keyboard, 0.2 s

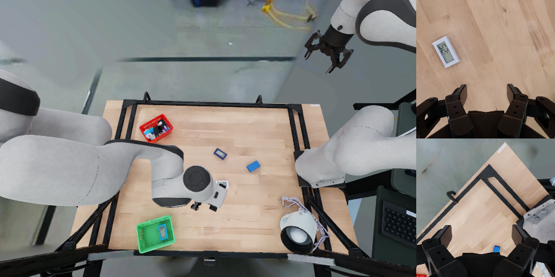R 414 532 547, 0 100 0, 70 0 -72, 85. L -9 826 118, 4 100 2, -42 3 -91, 59. Camera 930, 2 91 41, 100 -2 0

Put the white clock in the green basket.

L> d23 f1 w18 q6 x1
